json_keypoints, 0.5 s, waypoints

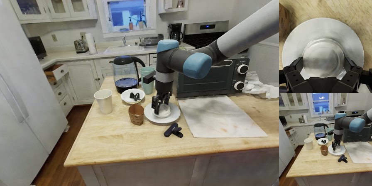R 648 80 35, 7 2 -100, 18 -98 0, 80. Camera 319 460 405, 69 -53 -49, -64 -76 -7
{"arm": {"points": [639.4, 77.7, 155.0, 639.1, 128.5, 35.4, 656.9, 30.6, 35.2]}}

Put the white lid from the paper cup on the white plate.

{"arm": {"points": [638.9, 78.5, 147.2, 637.8, 129.4, 27.6, 655.7, 31.3, 27.3]}}
